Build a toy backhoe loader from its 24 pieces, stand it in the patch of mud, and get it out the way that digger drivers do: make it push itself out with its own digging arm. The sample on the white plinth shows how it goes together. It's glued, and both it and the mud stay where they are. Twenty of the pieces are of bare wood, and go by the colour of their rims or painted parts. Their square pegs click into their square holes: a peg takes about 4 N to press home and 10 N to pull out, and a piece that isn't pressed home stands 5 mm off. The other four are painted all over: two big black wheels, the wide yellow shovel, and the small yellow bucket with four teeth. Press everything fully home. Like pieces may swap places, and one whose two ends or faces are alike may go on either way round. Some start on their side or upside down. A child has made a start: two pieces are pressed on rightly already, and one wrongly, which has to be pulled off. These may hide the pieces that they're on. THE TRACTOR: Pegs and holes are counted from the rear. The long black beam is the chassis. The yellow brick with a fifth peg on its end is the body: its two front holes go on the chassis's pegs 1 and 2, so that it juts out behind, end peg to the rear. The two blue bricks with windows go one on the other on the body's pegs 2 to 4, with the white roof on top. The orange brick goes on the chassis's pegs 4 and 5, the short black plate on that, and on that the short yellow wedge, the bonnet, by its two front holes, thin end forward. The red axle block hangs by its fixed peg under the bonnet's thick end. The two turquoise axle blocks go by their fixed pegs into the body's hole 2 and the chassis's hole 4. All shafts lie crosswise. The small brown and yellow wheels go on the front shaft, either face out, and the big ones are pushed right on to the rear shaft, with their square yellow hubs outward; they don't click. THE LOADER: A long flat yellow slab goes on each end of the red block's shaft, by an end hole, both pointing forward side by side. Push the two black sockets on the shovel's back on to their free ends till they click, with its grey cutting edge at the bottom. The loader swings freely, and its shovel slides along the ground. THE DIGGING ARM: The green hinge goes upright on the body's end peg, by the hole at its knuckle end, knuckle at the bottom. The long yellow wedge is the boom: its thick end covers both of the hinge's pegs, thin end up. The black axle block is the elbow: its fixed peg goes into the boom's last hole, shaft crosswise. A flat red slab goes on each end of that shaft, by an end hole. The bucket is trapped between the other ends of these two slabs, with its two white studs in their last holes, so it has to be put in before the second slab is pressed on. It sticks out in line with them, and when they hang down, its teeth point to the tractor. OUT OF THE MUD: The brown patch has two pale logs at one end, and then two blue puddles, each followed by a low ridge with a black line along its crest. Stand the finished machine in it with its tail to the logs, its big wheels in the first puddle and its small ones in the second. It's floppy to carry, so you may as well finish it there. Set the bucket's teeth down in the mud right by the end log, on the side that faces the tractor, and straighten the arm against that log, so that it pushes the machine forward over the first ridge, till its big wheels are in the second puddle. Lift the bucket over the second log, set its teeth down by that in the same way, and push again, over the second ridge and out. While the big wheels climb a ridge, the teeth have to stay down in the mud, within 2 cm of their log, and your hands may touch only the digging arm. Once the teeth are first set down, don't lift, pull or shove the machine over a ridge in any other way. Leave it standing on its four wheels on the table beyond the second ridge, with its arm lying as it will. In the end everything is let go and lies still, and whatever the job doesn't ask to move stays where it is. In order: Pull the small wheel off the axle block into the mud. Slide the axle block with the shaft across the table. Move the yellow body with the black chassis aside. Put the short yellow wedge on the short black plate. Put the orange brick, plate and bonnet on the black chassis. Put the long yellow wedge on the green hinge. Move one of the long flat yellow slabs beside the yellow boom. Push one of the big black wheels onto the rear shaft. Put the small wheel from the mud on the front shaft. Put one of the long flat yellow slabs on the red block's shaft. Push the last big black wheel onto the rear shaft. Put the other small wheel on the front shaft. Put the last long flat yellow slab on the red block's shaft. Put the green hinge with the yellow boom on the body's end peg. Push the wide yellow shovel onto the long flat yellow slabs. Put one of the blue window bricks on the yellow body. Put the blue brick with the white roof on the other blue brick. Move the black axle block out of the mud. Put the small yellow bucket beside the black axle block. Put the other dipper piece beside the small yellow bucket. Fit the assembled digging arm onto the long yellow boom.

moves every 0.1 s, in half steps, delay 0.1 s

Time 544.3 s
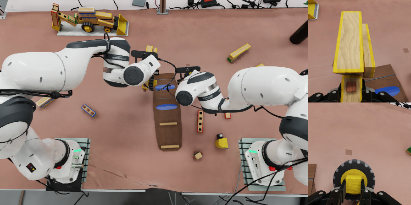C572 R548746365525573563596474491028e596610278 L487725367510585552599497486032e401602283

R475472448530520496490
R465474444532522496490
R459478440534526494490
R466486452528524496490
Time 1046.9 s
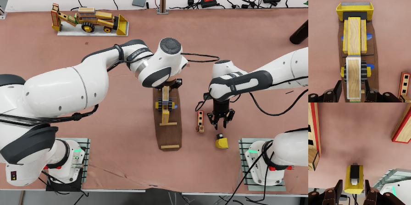C572 R582747291512571431599500517044e628602290 L510716334500600499600500498044e416607273

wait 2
R496500500
R496500500
R496500500
R496500500
R496500500
R496500500
R496500500
R496500500
R496504494
R496508488
R498520476
R500530464
R498540456
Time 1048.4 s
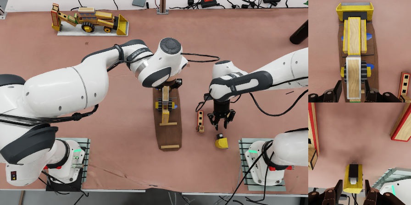C572 R583748290513571431598499517044e628602290 L510716334500600499600500498044e416607273

R496542456
R492540460
R490534466
R490530472
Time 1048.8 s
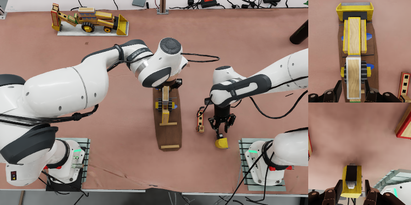C572 R584751286513571430598499518044e628603292 L510716334500600499600500498044e416607273

R490528476
R490524480
R492524480
R492524480
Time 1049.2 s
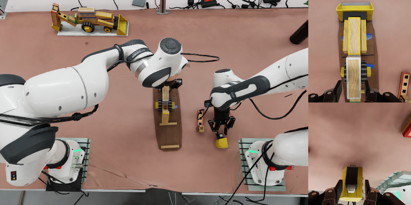C572 R584754283512570430598500518044e627604294 L510716334500600499600500498044e416607273

R492522482
R492520482
R492518486
R492516488
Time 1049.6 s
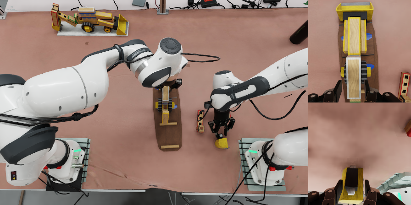C572 R584755282512570430598501518044e627605295 L510716334500600499600500498044e416607273

R492514490
R492514490
R492514490
R494512490
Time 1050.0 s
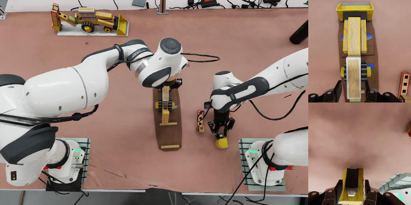C572 R584756281512571430598501518044e627605295 L510716334500600499600500498044e416607273

R494508494
R496504498
hold
hold
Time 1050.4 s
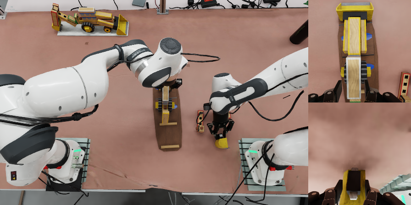C572 R584757280512571431598500517044e627605296 L510716334500600499600500498044e416607273

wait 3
R500496502
R500496504
R500496504500500500460
R500496504500500500460
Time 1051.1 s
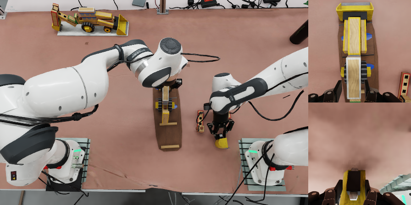C572 R583757280512571430599500517044e627605296 L510716334500600499600500498044e416607273

R500496504500500500460
R500496504500500500473
R502496504500500500478
R502496504500500500478
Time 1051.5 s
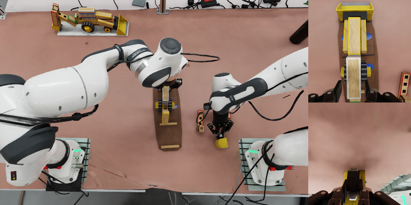C572 R583757280512571430599500517023e627605296 L510716334500600499600500498044e416607273

R502496502500500500478
R502496502
R504496500
R504496500
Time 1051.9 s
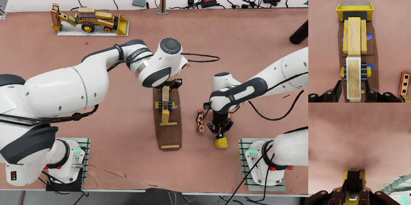C572 R583757281511571431599500516023e627605296 L510716334500600499600500498044e416607273

R504496500
R504496500
R504498500
hold
hold
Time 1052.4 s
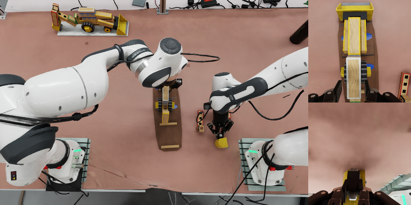C572 R583757281512571430599500516023e627605296 L510716334500600499600500498044e416607273

hold
R502482500
R502466500
R510450504500486502490
R520440510502474502490
R530446514504460502490
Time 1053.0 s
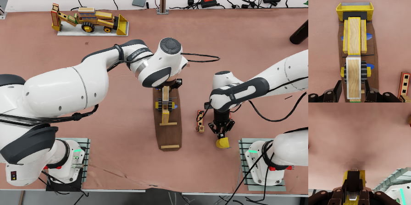C572 R584752280513569429598500518023e627603292 L510716334500600499600500498044e416607273

R536454516504452502490
R538466520504444502490
R540476524504440500490
R530482528504438500490
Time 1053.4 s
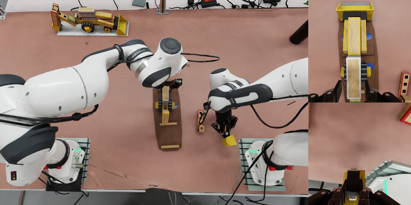C572 R588745281527570433592501538023e625600282 L510716334500600499600500498044e416607273

R520484528502436500490
R512486530502436502490
R506486530502436502490
R502488532502436502490
